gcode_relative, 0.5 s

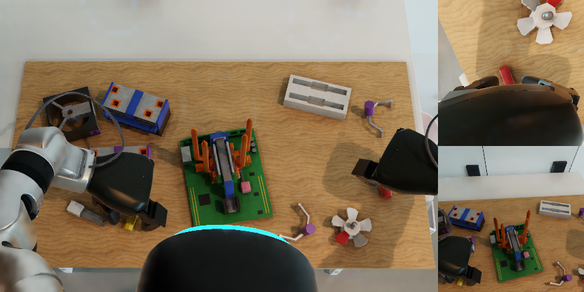R 295 -225 49, 1 1 -100, 18 98 1, 27, tips -30 67 135, -29 100 127, -56 40 57. L 207 160 27, -25 2 -97, -14 -99 1, 33, tips 3 62 132, 5 103 135, 43 42 57. Camera 0 0 859, 38 4 -92, 9 -100 -1

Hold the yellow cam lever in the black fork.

T1 G91 G1 X0.0 Y0.0 Z0.0 A0.0 B0.0 C0.0 S33.4
T2 G91 G1 X-2.1 Y-0.2 Z-7.6 A0.2 B0.6 C-0.1 S16.0
T2 M100 (thumb) -1.1 3.5 -0.8
T2 M100 (index) -0.5 -2.7 -0.7
